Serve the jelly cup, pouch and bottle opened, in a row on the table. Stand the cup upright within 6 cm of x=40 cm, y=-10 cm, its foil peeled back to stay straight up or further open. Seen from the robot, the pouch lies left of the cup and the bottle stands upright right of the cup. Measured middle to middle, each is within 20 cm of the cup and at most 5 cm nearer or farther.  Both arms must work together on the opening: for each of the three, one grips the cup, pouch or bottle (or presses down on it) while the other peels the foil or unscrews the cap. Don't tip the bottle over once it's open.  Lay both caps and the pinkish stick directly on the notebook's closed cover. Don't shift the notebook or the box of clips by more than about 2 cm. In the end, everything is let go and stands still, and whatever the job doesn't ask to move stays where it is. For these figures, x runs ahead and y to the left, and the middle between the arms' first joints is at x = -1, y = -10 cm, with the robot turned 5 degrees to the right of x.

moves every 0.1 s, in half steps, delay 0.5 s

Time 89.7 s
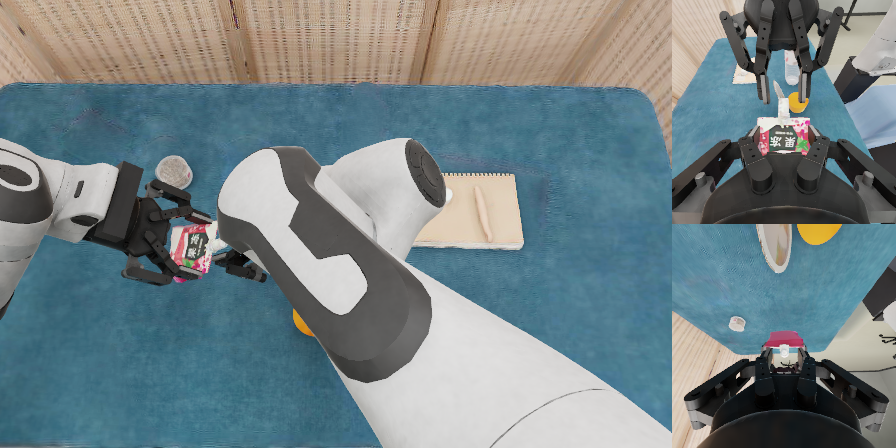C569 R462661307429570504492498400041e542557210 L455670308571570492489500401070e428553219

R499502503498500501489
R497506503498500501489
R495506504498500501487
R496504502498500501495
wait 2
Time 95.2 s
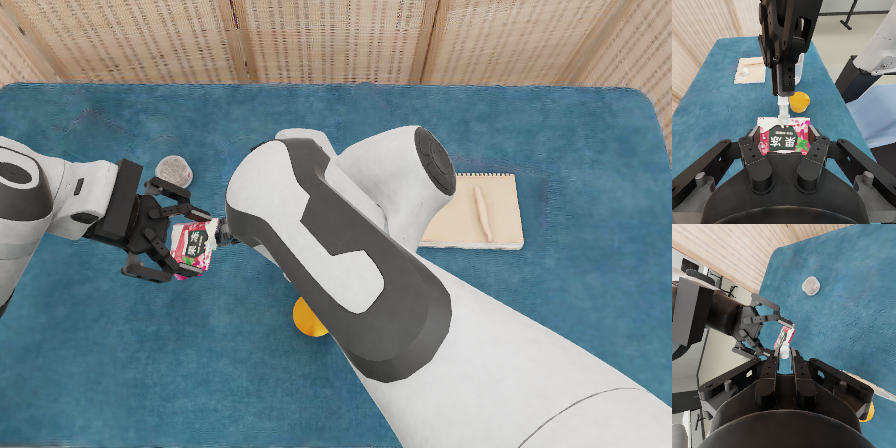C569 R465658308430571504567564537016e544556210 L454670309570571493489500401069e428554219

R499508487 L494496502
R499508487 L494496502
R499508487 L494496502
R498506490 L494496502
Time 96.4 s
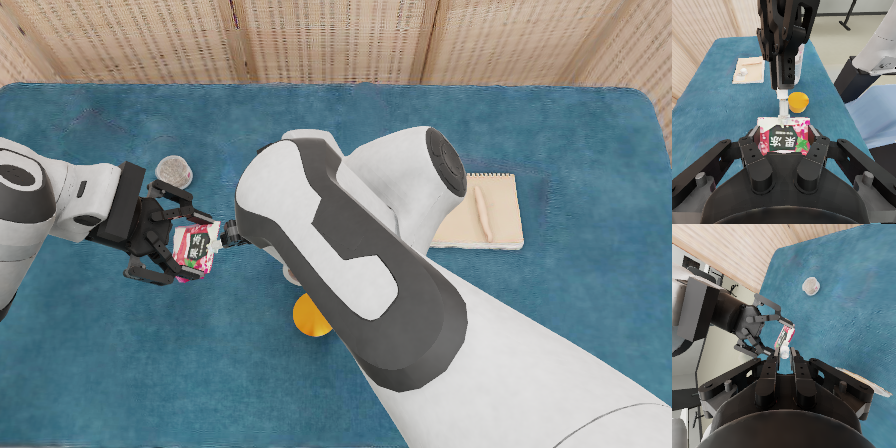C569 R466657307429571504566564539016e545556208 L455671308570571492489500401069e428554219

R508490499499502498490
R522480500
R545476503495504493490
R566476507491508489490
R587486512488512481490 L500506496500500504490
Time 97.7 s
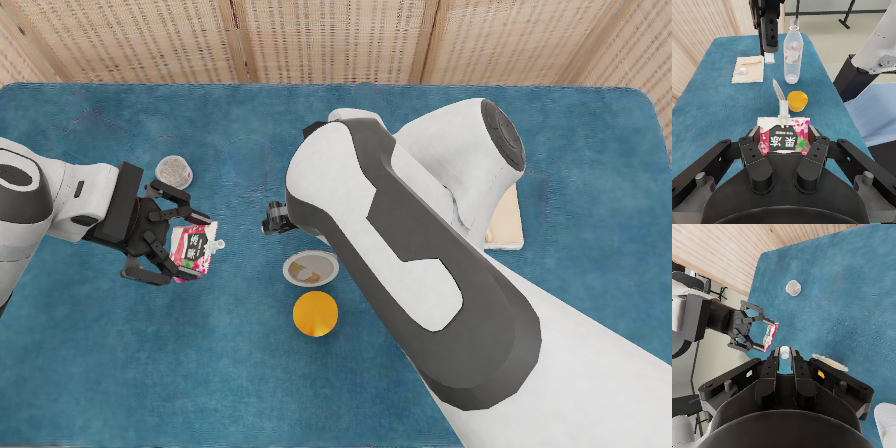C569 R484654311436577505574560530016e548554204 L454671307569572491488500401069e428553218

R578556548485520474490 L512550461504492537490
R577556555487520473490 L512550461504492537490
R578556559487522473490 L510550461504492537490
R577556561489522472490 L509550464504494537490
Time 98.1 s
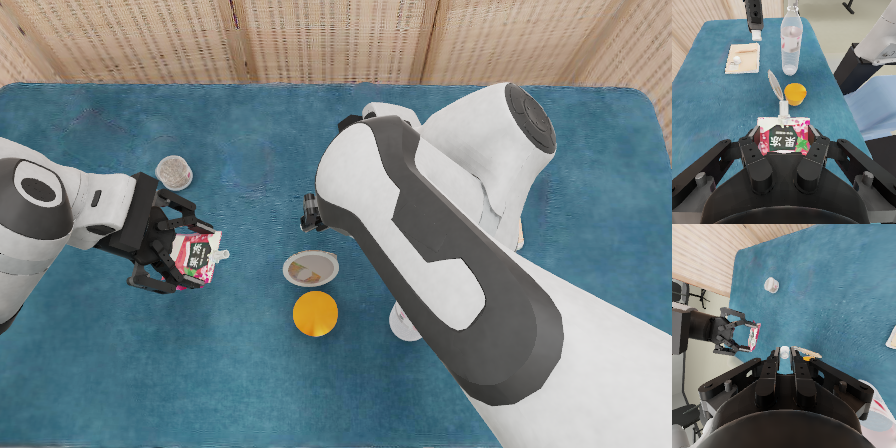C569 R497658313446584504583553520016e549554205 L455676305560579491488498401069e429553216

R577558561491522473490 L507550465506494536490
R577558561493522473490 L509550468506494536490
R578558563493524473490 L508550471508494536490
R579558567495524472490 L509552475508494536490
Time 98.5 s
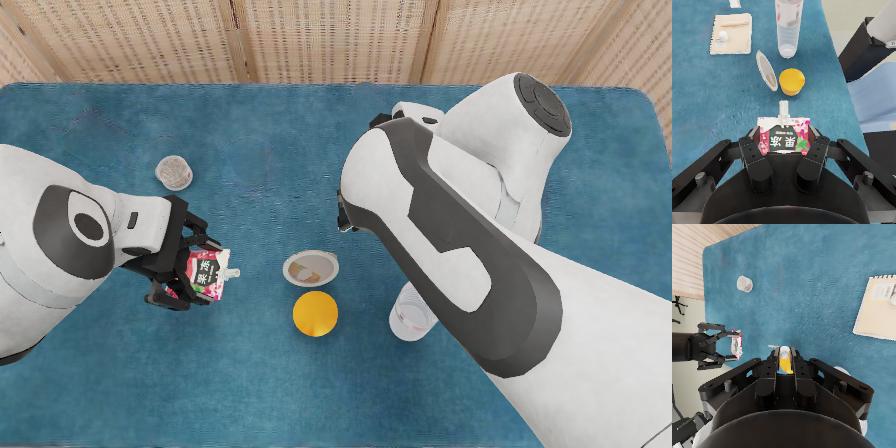C569 R509665316456590502590544508016e551556210 L456683300547588493490497401069e431552213

R578558568497524471490 L508554477508494536490
R576562568499524470490 L510560483507494532490
R573566567499524470490 L512568487508494529490
R569568567499524470490 L514572492506494526490
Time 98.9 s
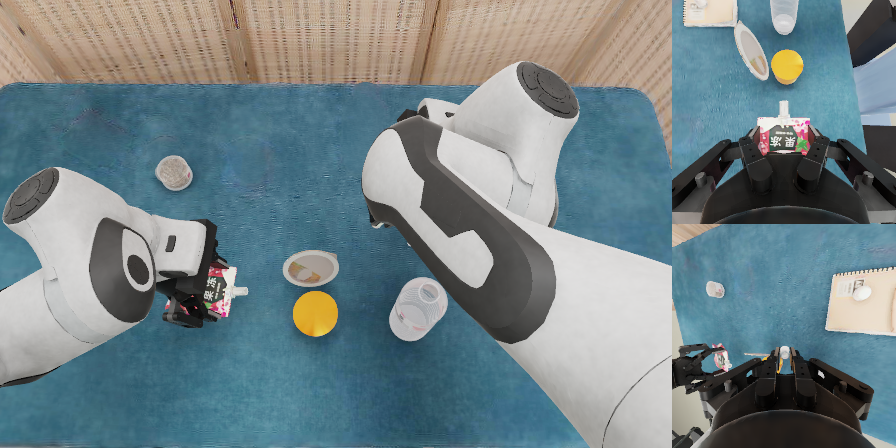C569 R522672321467594500594533497016e552558216 L457690295531595494492496400069e433552212

R561576564501522471490 L515572494507494521490
R555584564502522473490 L516570498506496519490
R546584559503518475490 L517562499506496515490
R538590556503518475490 L518558501506496510490
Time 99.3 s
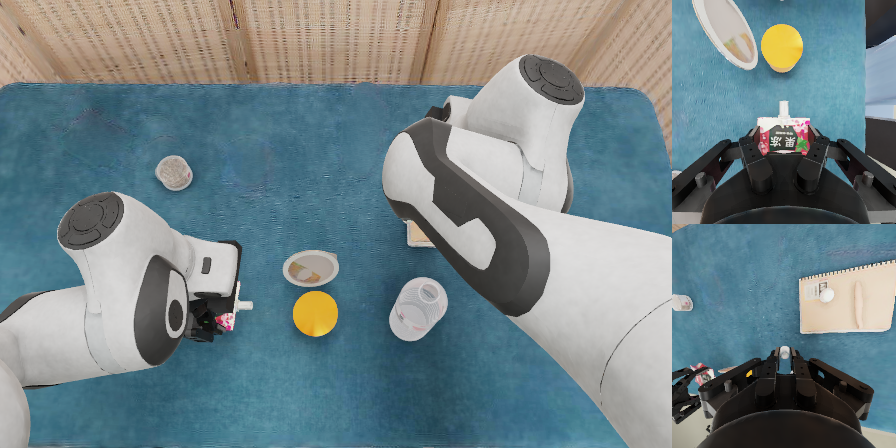C569 R534679325478598498597521486016e553562222 L457697292514599496494497400069e435552214

R533592554505516476490 L517554504505496507490
R520586548505512481490 L516544507
R509576544507510484490 L515536509
R503556540506506489490 L513528512
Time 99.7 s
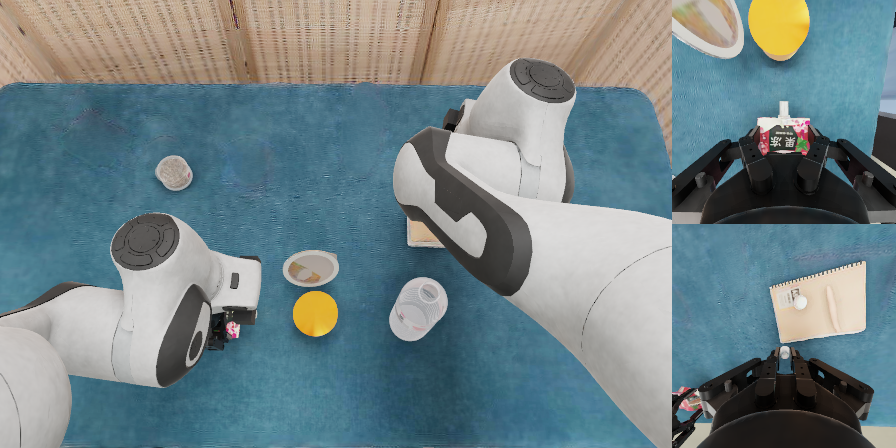C569 R544689329489599497597510476016e552566228 L458705290502600497496497400069e437555221

R500540537507504491490 L513524512
R499528535508502492490 L513518512506500498516
R499522535508502492490 L515516509506500498516
R498522533508502492490 L515512509506500498516
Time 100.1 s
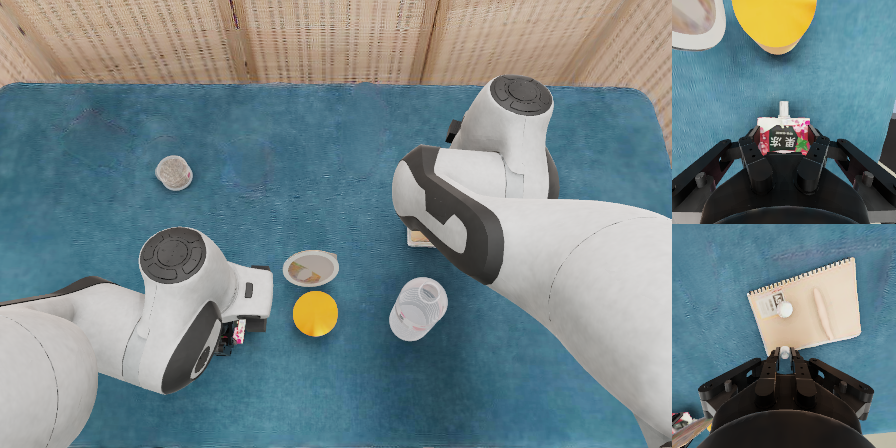C569 R549700331496600496595503470016e551571235 L458711289499600497497497400069e438557226

R498524531508502492490 L514512507506500498511
R498522531508502492490 L514506507
R498520531508502492490 L513500505
R498518531508502492520 L513480505
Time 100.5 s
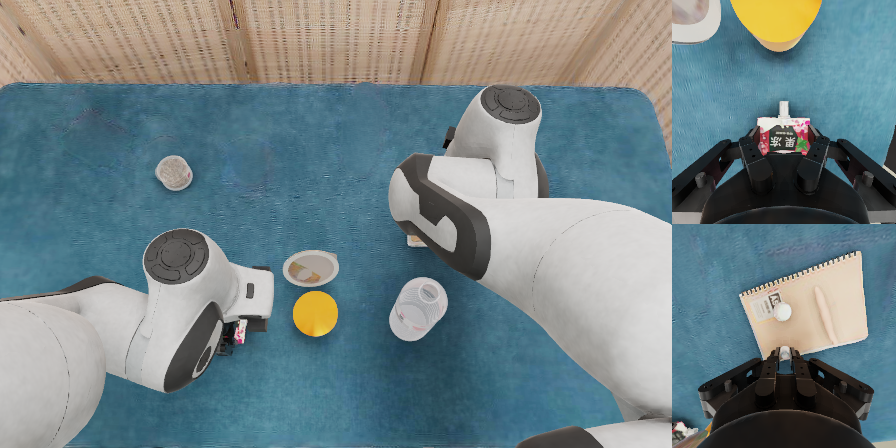C569 R549704332496600496595502469016e551574237 L458712290499600498497498400074e439558228

R498516531508500492520 L512460504
R495514526506500493520 L512430502
R496510517503500497512 L510408498
R499506513 L510416494
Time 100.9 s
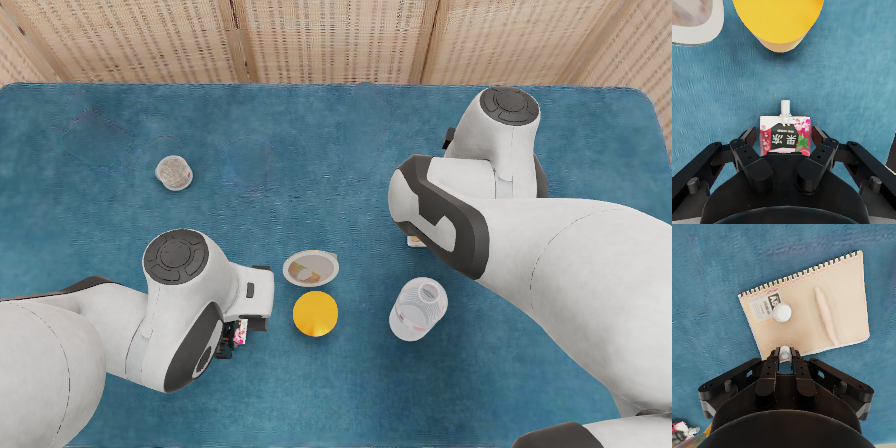C569 R549705332496600496595502469016e551574238 L458712290499600498497498400085e439557228

R502498510 L510410492
R504494509 L510410487
R503492507 L509412485
R502482506 L509408485
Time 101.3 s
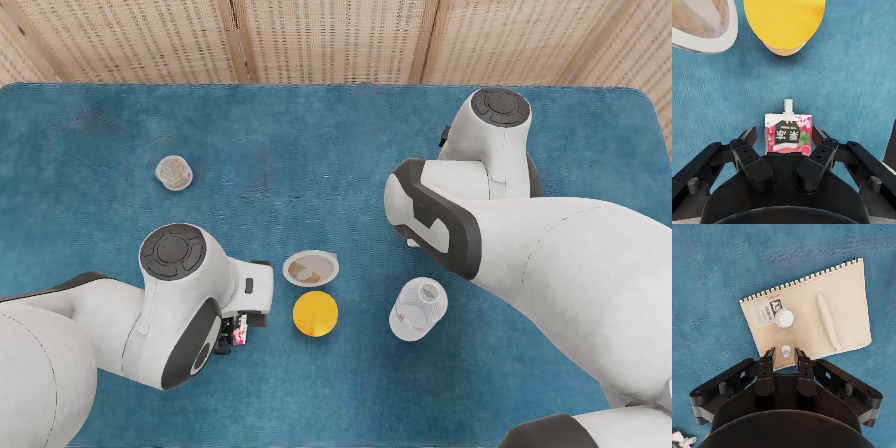C569 R548706335499600498595501469036e550575239 L458706292499600499498499400085e438555223

R502470504 L510404487
R500464500 L511408489
R501438497 L511408491
R501416493 L511408491
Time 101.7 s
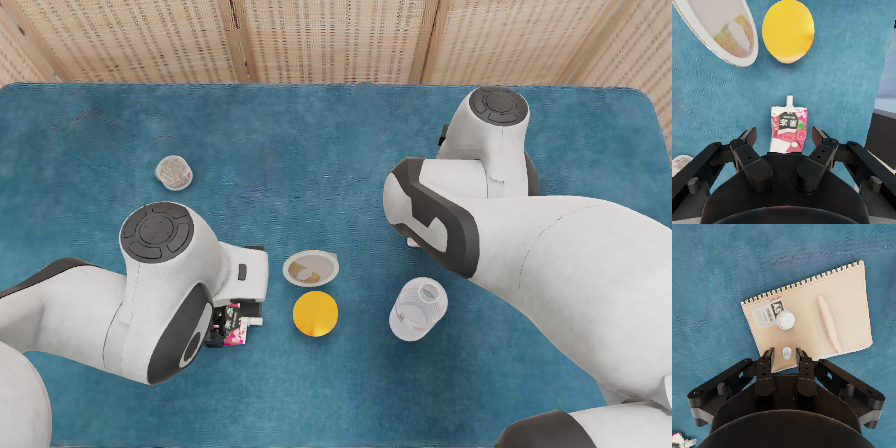C569 R548706335499600499595501469035e550576239 L458693292499600500499500400085e435552210

R502404488 L512422493
R501402487 L512436493
R502422484 L512462493
R502444484 L515484494
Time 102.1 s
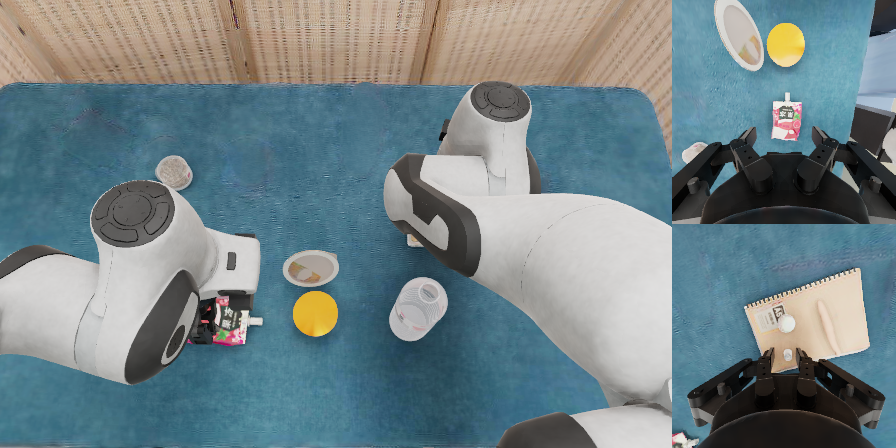C569 R548702337499600501595501469035e550574237 L457677292498600500499500400085e432550197

R502464484 L515498494
R502474484 L516504496496502495500
R503482486 L514506497496502495500
R503486486 L514506497
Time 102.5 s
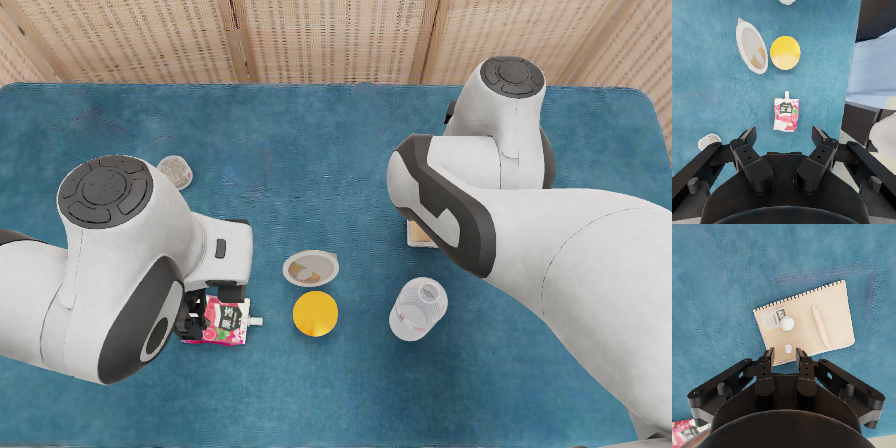C569 R548691338499600501595502469035e551571234 L457668292498600501499501400085e431550190

R503488486 L514504498
R503488486 L515504500
R503488486 L515504500
R503488486 L515504500
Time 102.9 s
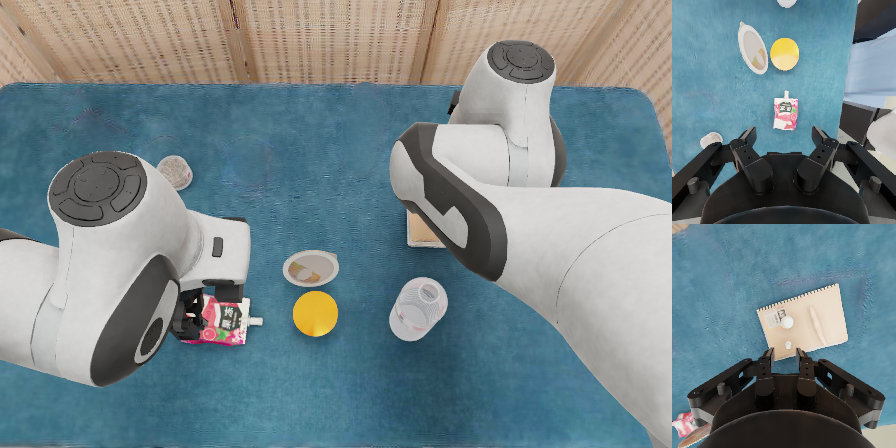C569 R548687338499600501595502469035e551569232 L457667291498600500499500400085e431550188

R503488486 L515504500
R502488488 L515504500
R501492493 L513504499
R500496496 L511504500
L509504501
R499504498 L507504501
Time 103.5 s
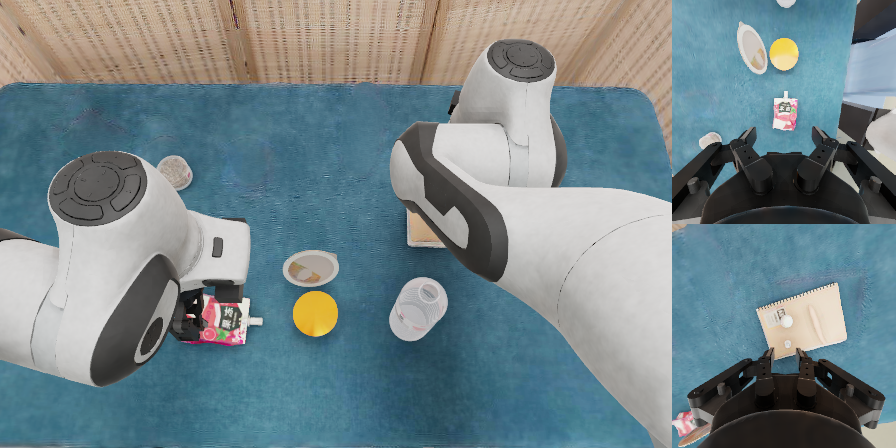C569 R548686337499600500595501469035e551568231 L457667291499600500499500400085e431550188

R499504498 L507504501
R499504498 L505504502
R499504498 L503504501
R499504498
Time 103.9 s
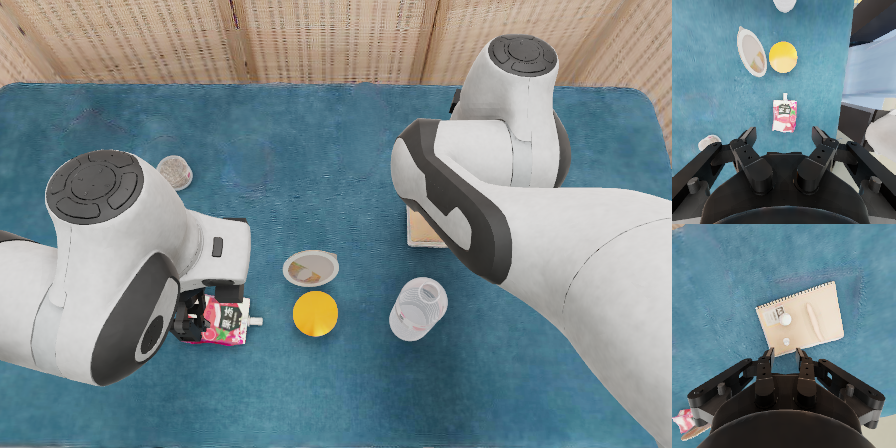C569 R549685336500600499595500469035e551568231 L458667291500600500498500400085e431550188

R499504498
hold
hold
hold
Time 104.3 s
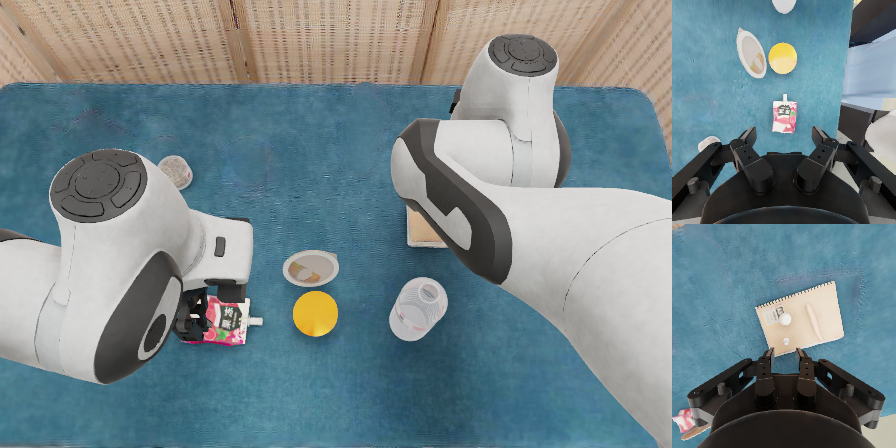C569 R549685336500600499595500469035e551568230 L458668291500600499498499400085e431550189

hold
hold
hold
hold
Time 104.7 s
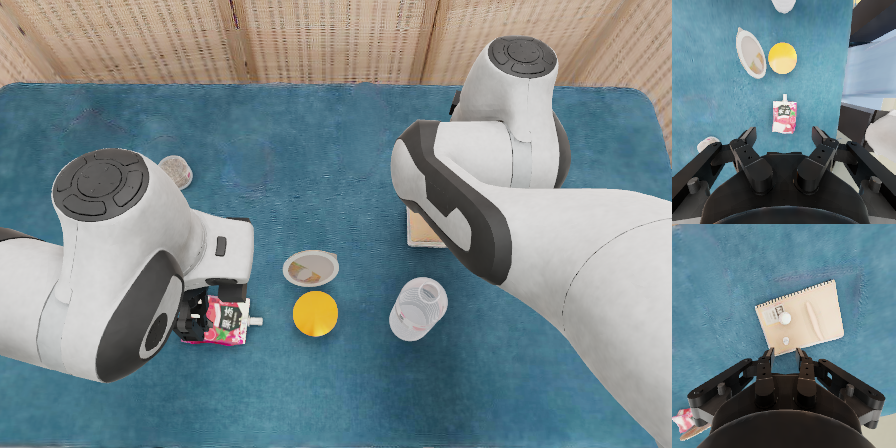C569 R549685336500600499595500469035e551568230 L458668291500600499498499400085e431550189

hold
hold
hold
hold
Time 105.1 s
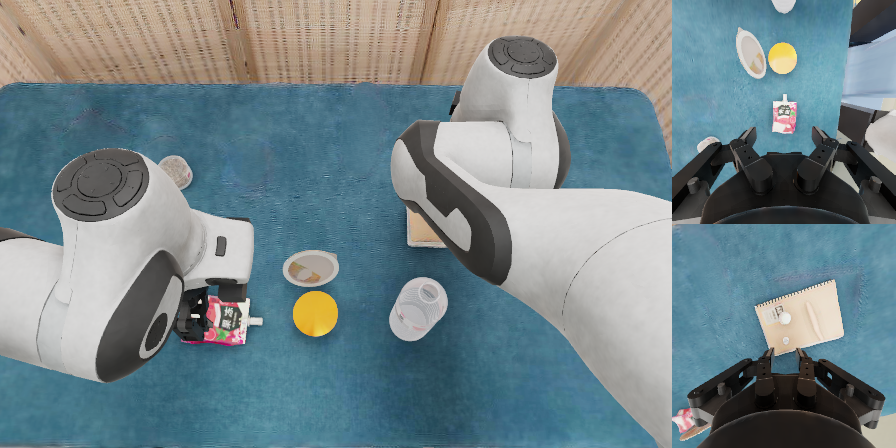C569 R549685336500600499595500469035e551568230 L458668291500600499498499400085e431550189

hold
hold
hold
hold
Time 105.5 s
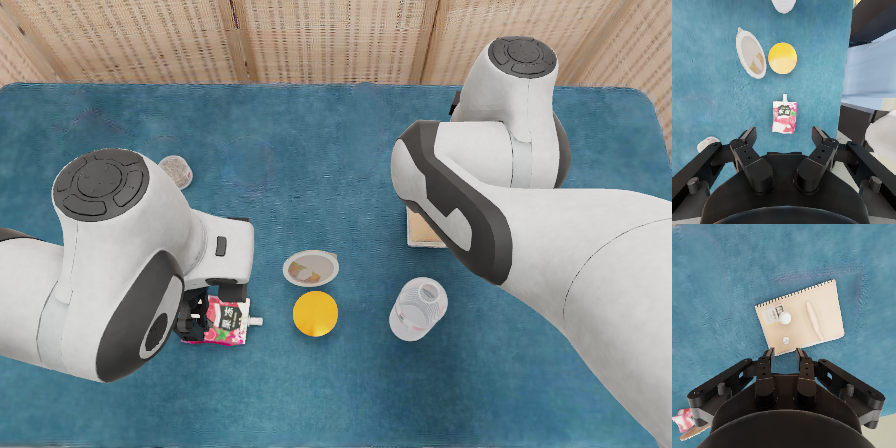C569 R548686336500600499595500469035e551568231 L458668291500600499498499400085e431550189

done
